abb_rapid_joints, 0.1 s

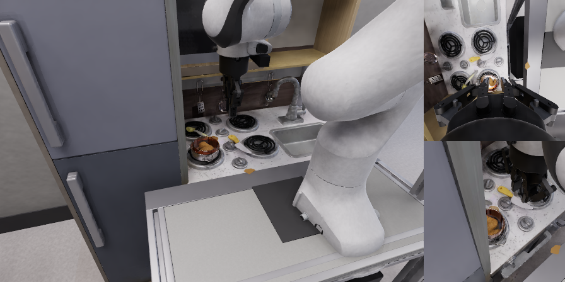R joints 11 -30 17 -169 13 140 66, 290 134 263, 2 0 -100, -100 9 -2, 29. Camera -308 359 588, 79 -22 -57, -27 -96 0
MoveAbsJ [10.7,-30.3,17.3,-169.0,12.6,140.0,66.4], vmax, fine, tool0;
g_MoveTo 29.0;

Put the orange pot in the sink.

MoveAbsJ [12.3,-20.4,21.3,-168.8,15.1,149.5,71.0], vmax, fine, tool0;
g_MoveTo 23.2;
